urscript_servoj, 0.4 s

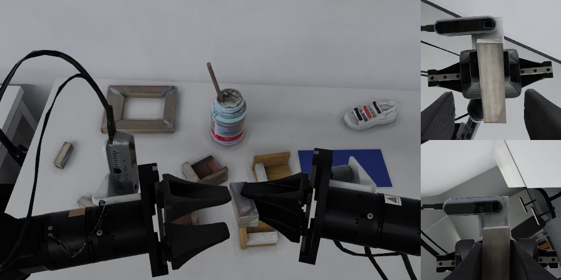R joints 30 63 -55 82 47 29, 182 -2 368, 21 97 -15, -46 -4 -89, 16. L joints -22 52 -50 -84 53 -31, 157 41 376, 26 -96 -9, 41 3 91, 46. Camera -5 38 762, 56 3 -83, 6 -100 0
servoj([0.5272, 1.1040, -0.9681, 1.4304, 0.8290, 0.5058]) # right
rq_move(208) # right
servoj([-0.3889, 0.9124, -0.8707, -1.4629, 0.9240, -0.5479]) # left
rq_move(123) # left

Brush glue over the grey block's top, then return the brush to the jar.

servoj([0.5813, 1.0608, -0.8349, 1.2911, 0.5069, 0.7592]) # right
rq_move(255) # right
servoj([-0.1221, 0.9449, -0.9599, -1.2290, 1.0149, -0.1414]) # left
rq_move(83) # left
